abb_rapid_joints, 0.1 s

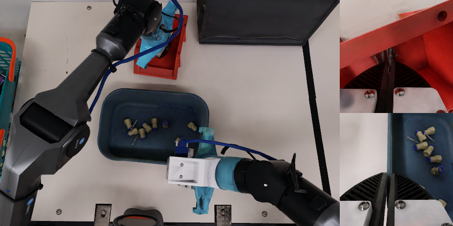R joints 38 73 -31 48 28 -87, 172 -33 69, 17 59 -79, 99 -8 15, 3. L joints -32 142 -132 0 68 -90, 484 -7 27, 26 -16 -95, 82 -48 30, 2. Camera 110 -25 691, 28 0 -96, 1 -100 0
T_ROB_R: MoveAbsJ [38.3,73.3,-30.9,48.1,28.1,-87.0], vmax, fine, tool0;
T_ROB_R: g_MoveTo 3.3;
T_ROB_L: MoveAbsJ [-31.8,141.6,-131.8,-0.5,67.6,-90.4], vmax, fine, tool0;
T_ROB_L: g_MoveTo 1.9;

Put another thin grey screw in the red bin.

T_ROB_R: MoveAbsJ [38.2,73.5,-30.8,47.7,28.4,-86.7], vmax, fine, tool0;
T_ROB_R: g_MoveTo 0.0;
T_ROB_L: MoveAbsJ [-32.1,142.3,-133.4,0.4,68.4,-90.8], vmax, fine, tool0;
T_ROB_L: g_MoveTo 16.9;
